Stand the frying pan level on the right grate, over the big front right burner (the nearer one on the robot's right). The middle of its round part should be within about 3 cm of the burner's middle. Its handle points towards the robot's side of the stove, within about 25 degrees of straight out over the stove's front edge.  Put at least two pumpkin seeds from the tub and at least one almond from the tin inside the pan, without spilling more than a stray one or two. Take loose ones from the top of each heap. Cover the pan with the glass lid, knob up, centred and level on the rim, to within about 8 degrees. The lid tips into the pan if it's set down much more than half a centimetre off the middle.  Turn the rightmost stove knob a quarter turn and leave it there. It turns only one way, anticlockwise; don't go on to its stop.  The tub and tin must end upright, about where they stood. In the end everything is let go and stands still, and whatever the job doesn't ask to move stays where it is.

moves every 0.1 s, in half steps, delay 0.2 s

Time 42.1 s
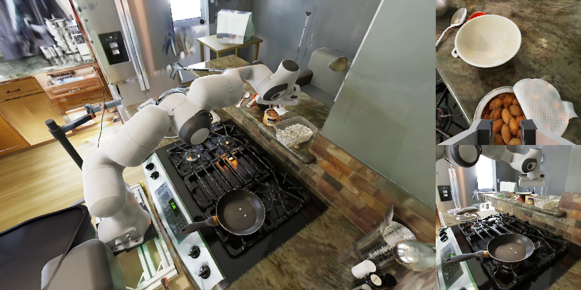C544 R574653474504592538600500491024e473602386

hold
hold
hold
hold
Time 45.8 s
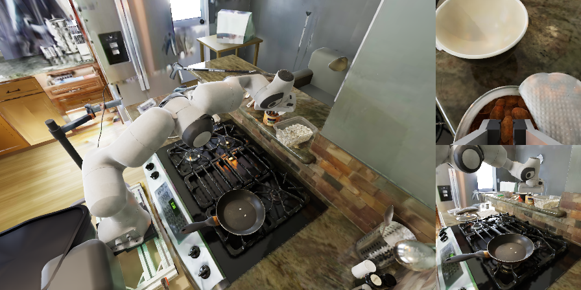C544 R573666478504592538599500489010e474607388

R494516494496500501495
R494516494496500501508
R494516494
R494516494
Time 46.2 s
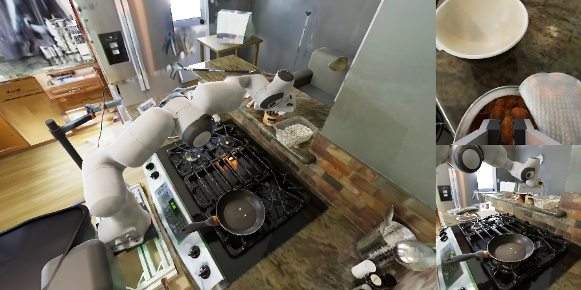C544 R573666478504592538599500489010e474607388

R494516494
R494516494
R494516494
R494516494
R494516494
R494494494
R492472494
R492452494
R491432492
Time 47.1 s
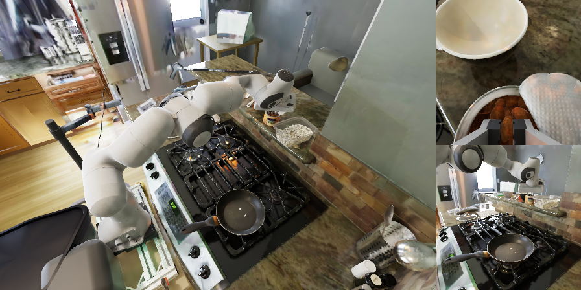C544 R573665478504592538599500489010e474607388

R486418477
R481412462
R472416434
R462424409495500504500
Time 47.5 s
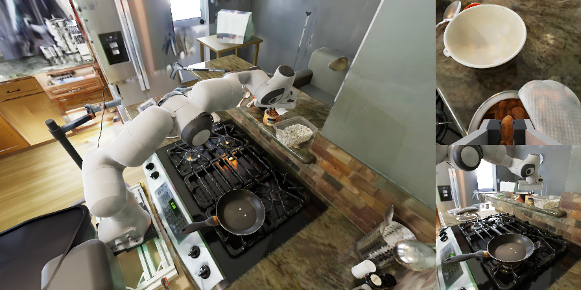C544 R573657477505592539599499489010e473603386

R449440384495500504500
R438452369
R425474354
R413490344
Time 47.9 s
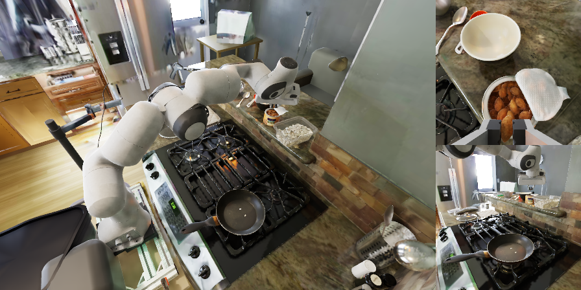C544 R571649466506593536599499488010e469591380

R403508334499504504500
R397520328497508505500
R394534325494518506500
R394542325490524508500
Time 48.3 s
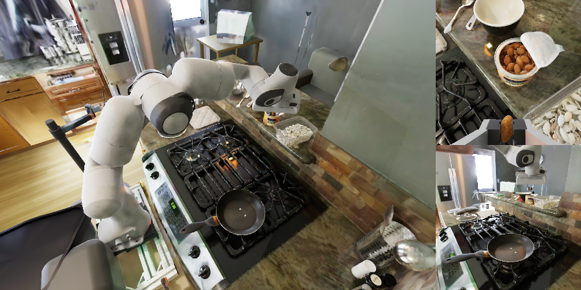C544 R564650444505594534599500486010e460576369

R397550321487532506500
R399554323485538507500
R402554324485542507500
R402554326484544508500
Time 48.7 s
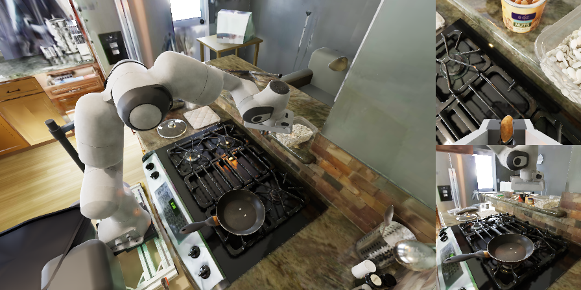C544 R552659420505596526596503473010e449566361

R405554327482544508500
R408552328482544508500
R410552330481542506500
R413552331481542506500
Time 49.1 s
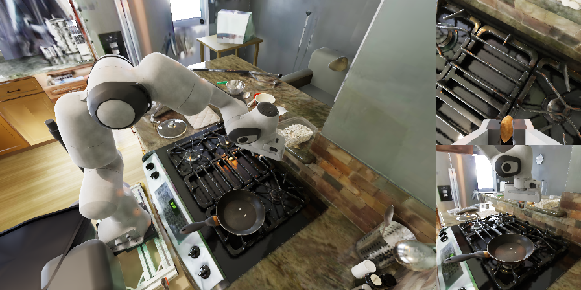C544 R541670395504599516588505453010e441561356

R416554336481542506500
R418554342483542506500
R431558367487534504500
R440562389488528502500
